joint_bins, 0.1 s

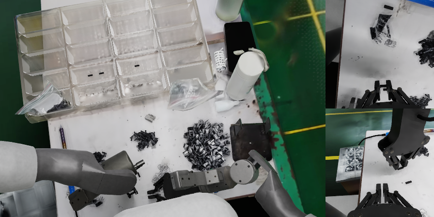R joints -17 25 -25 -96 -6 -8 56, 194 31 28, 0 92 -38, 100 -1 0, 5. L joints -87 27 128 -116 73 -49 -33, 237 87 29, 1 -1 -100, 95 31 1, 13. Camera 105 17 1117, 28 -5 -96, -19 -98 0

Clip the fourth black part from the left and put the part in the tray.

134 122 124 130 125 133 128 0 122 129 134 121 155 125 148 0
